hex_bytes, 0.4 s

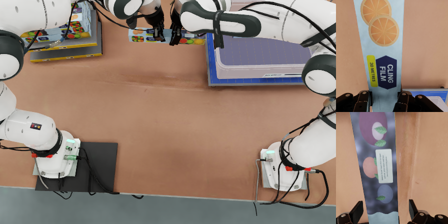R 18 860 644, -26 97 0, -4 -1 -100, 78. L -20 858 648, 25 97 0, 3 0 100, 37. Camera 1142, 0 94 33, 100 0 0

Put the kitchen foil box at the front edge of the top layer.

A1778F60B80A8117F5499A408A27307837F47DBFFF
